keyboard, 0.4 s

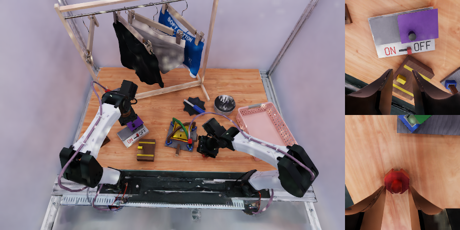R 165 916 329, -41 91 8, 19 0 98, 30. L -216 783 436, -22 91 36, 85 0 52, 26. Camera 956, -1 86 51, 100 1 0

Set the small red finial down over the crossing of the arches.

R> r1
